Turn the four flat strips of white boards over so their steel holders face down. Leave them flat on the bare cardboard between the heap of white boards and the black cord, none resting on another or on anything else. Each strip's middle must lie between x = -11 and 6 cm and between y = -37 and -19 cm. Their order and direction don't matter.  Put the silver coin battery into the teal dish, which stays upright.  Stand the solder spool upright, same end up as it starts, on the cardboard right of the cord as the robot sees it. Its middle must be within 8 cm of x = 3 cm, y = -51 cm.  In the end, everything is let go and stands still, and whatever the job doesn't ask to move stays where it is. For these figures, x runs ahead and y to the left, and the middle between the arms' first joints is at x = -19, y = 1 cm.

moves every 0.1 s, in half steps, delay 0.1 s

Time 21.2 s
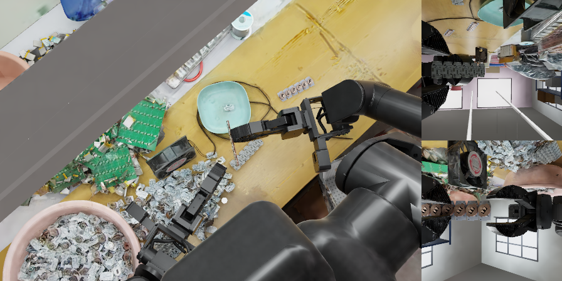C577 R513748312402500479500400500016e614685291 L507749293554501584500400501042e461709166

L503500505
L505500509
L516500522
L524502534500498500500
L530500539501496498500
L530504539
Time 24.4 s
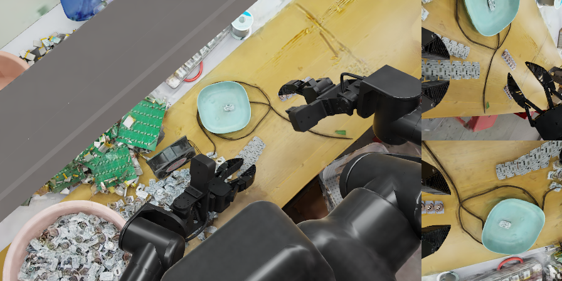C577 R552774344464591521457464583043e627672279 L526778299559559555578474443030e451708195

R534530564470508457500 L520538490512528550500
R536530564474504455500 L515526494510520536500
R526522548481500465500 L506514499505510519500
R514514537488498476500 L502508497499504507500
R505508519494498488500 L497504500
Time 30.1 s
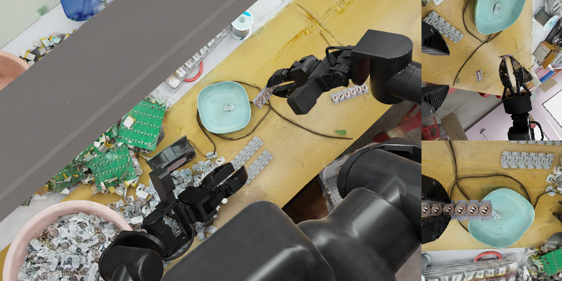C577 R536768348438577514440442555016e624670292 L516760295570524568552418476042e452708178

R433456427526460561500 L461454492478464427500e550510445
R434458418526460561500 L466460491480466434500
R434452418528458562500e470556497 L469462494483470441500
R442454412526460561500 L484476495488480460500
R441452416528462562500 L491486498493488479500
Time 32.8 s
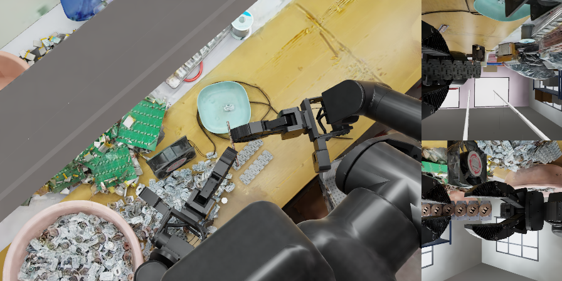C577 R513748312402500479500400500016e614686290 L514748302552500585499400500038e467712173

L501502498500500500485
L501500498500500500494
L501500498500500500494
L501502498500500500493
R500500500500500500514
R500500500500500500513 L501500498500500500504
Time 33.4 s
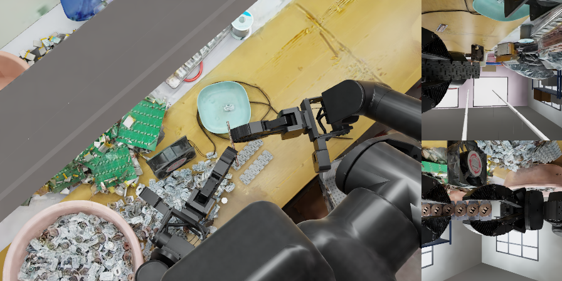C577 R513748312402500479500400500018e614686290 L514749303552499586499400500030e468712173

R512500501500500500510
R520500503
R548508517498504493500 L502502497500502503500
R568514530498508486500 L502504497e484498500
R578528553495520468516 L509514492504510518500
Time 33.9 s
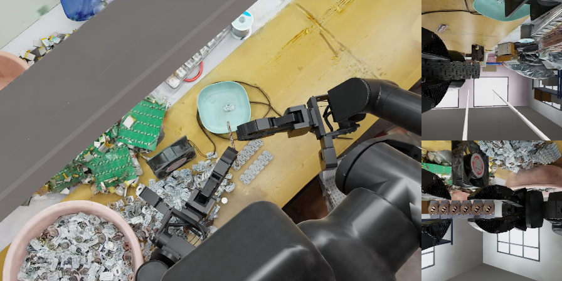C577 R520749315402503481497400501028e618682289 L514749302552500585499400500030e466712174

R575538569491532453516 L515526487509516535500
R587540578487540445512 L522538482515524552500
R598544582484548439500 L530548478518532565500
R611546576481552440500 L531552476519536570500
R614544569479554443500 L533552477520536572500
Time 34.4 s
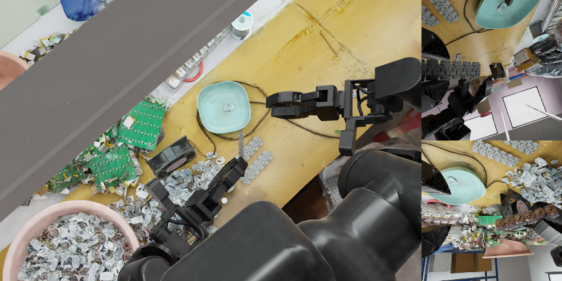C577 R542760337415551515453415523043e628669283 L521760297566520572545412483030e458710178

R617544561473554446500 L534552476522538573500
R617540555473556451500 L535552474522538573500
R623542548468556450500 L534554473520538572500e485496529
R623542540464556452500 L535554471519538570500e493498532
R627540536460554454500 L537548476520536569500
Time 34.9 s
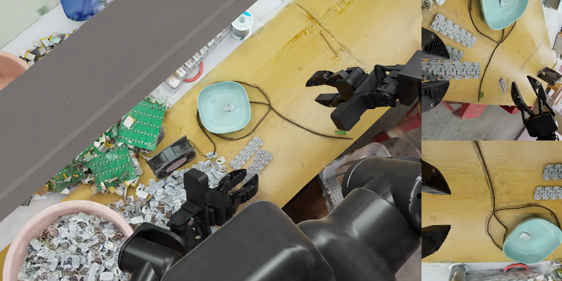C577 R575773351463589526445457571043e631664277 L528776291563554556577462449030e453709185

R628540531458552457500 L538544477520536566500
R614536526461544462500 L532534479513528551500
R598532518466536469500 L525522487510520536500
R560520511479522481500 L512510494506510518500
R532510507490510490500 L508502496502504504500
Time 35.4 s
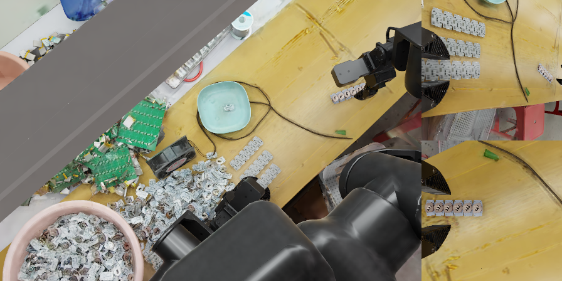C577 R601781356498600502468497595043e628666288 L534784287549570551573499431030e453709193

R511506499495504496500
R506502499
hold
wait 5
R501508498500498500494 L499502502
R503514500500498500494 L499506502
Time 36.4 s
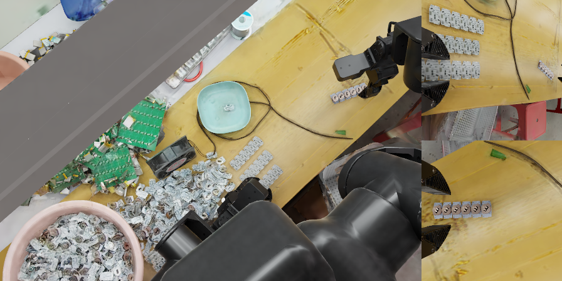C577 R603782356499600500469499595042e626667291 L534784287549570551572500431030e453709194

R503530502498496499495 L500518500
R503544505 L503526500
R502542504500496500500 L506528499
R502536501 L506526499500502500500
R500522503 L506516499
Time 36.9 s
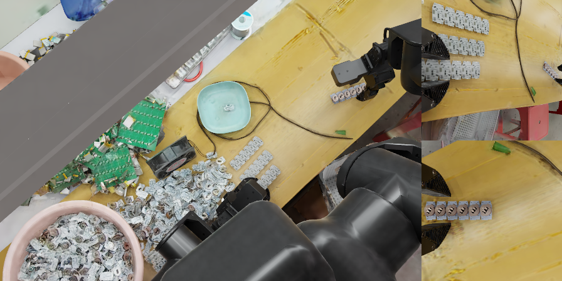C577 R604791356500600500466500594038e624670293 L534789287549570552572500431030e454709194

R499510502 L504508498
R497504500 L506502499500500500514
R497504500 L504500498500500500505
R498506499500498500489 L504492498
R500506500500498500489 L502484497
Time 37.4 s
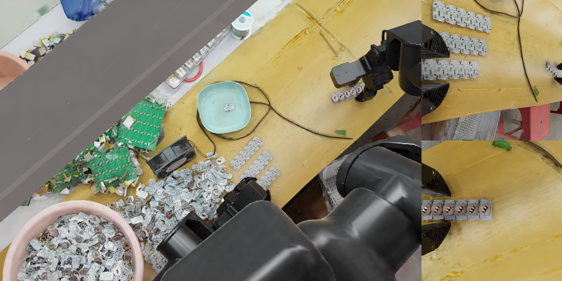C577 R603792356500600500466500594035e622671294 L534790287549570552572501431036e454709194

R500506500500500500475 L497464495
R499504502501500498480 L491446493
R500504500501500498483 L493452499501500498508
R498504499500500500492 L497468500501500498508
R500500500502500501494 L496488499500500500507
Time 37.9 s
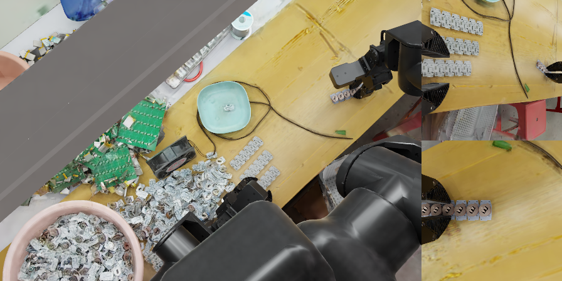C577 R603792356500600499466501594016e622672294 L533781286549570551572501430040e452708193

R500500500502500501494 L497496500
R500500500500500500494
R497500500500500500504
hold
hold
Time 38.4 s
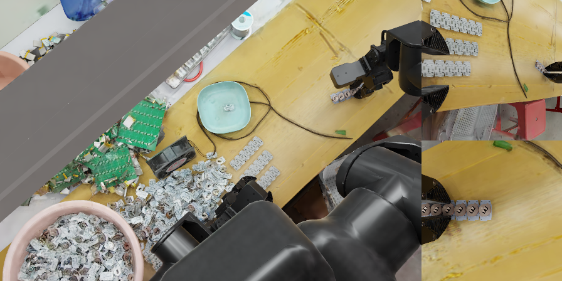C577 R603792356500600500466500594016e623671294 L533781286549570552572501430043e451708193

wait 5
R501496498
R501490498
R492466497503498502500
R487446495503494505500
R455434480511484521500 L497496500499496494500
R429432465519474535500 L494492501496494489500
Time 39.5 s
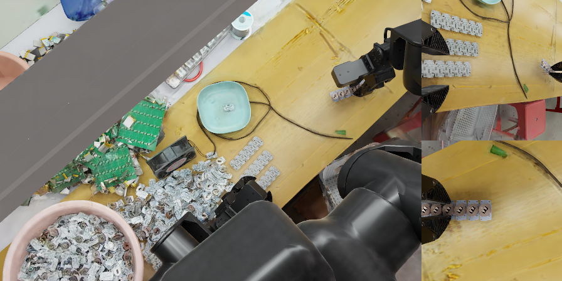C577 R598783355492600505461493592016e627667288 L533780286550570552573499431043e451708191

R405442443524464547500 L485478503491486470500
R387448437529458553500 L477464510489478453500
R379454428530458556500 L456460514483468441500
R375454430530456559500 L453454514479464433500
R375456430530456559500 L448452515479460430500
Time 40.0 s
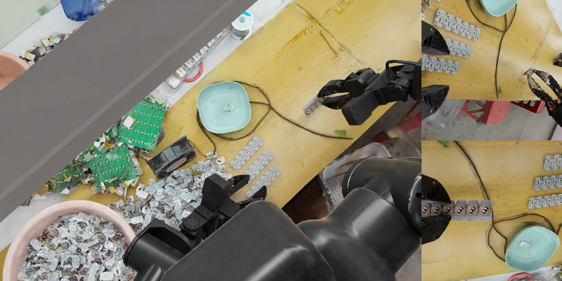C577 R567768340442579517446446564016e631665275 L527770288566550555575457449043e450708182

R378458432530456559500 L451454515479460430500
R374458434530456559500 L450458512479462430500
R371456437530456559500e458574518 L449454513478462427500e539508460
R368454438532456560500e448578525 L450456512477462429500e545508462
R366452441530458562500 L455454513477462429500
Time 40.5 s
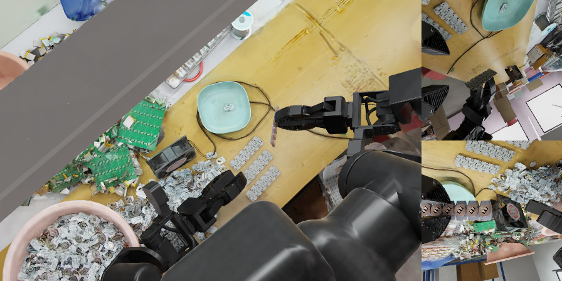C577 R535757322406533502468408522016e624678277 L515756291567517572540410484043e455708171

R379456446527460554500 L459460511481468437500
R392462453524466547500 L465468509483472444500
R428476472517478531500 L478480506488482463500
R457488484508488516500 L492492501495490481500
R484496495503496505500 L496498502498496493500
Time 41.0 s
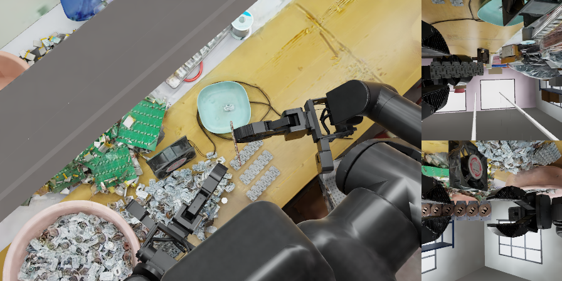C577 R513749311402501479499400500016e613690284 L507748293555500584501400500043e462709166

R494500498
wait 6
L503500502
L505500506
L514500518500498500500
L522502530
